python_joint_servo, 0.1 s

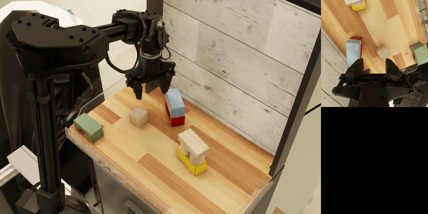R joints 18 13 14 1 63 -45, 312 102 99, 0 1 -100, -88 47 1, 43. Camera -99 -299 677, 50 45 -74, 67 -74 0
arm.servo_j([0.307, 0.220, 0.250, 0.025, 1.091, -0.793])
arm.gripper.move(0.043)

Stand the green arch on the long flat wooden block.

arm.servo_j([0.406, 0.155, 0.366, 0.010, 1.035, -0.818])
arm.gripper.move(0.044)
